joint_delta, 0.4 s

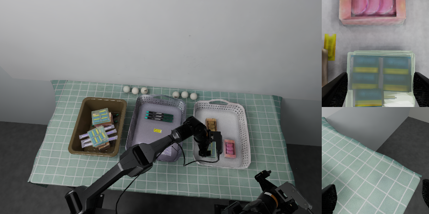R joints -58 24 -17 10 33 -8, 118 -445 183, 51 -64 -57, -78 -62 -1, 100. L joints -51 154 -144 -23 65 46, 297 -222 37, -3 -49 -87, -100 5 1, 76. Camera -30 0 980, 49 2 -87, 8 -100 2

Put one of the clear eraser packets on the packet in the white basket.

R490502499516502480500 L497507492500497501487
